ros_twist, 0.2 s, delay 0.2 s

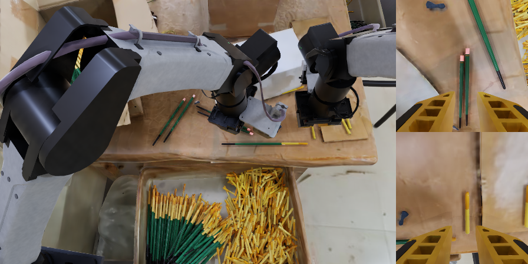R 378 -171 37, 2 -6 -100, 14 -99 7, 23. L 357 2 54, 10 -13 -99, -94 31 -14, 22. Camera 58 5 651, 39 12 -91, 14 -99 -7

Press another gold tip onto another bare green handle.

right_twist: {linear: {x: -0.005, y: -0.001, z: -0.004}, angular: {x: -0.01, y: 0.01, z: -0.03}}
right_gripper: {position: 0.023}
left_twist: {linear: {x: -0.003, y: 0.004, z: -0.007}, angular: {x: 0.01, y: 0.01, z: 0.02}}
left_gripper: {position: 0.022}
